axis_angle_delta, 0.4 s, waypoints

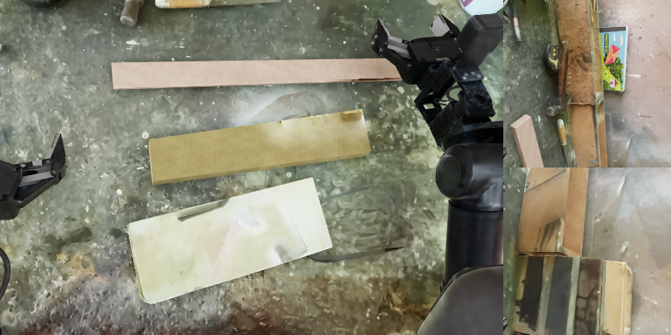R 560 -242 126, 96 13 -26, 14 -99 3, 107. L 365 335 125, 93 -25 -26, -26 -97 -1, 107. Camera 150 201 703, 24 -26 -93, -7 -97 25

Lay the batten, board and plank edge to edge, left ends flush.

right position: -0.5 1.3 -0.4; rotation: -0.53 0.43 0.73 10.3
left position: 0.1 -3.4 -0.3; rotation: 0.52 0.47 -0.71 7.9
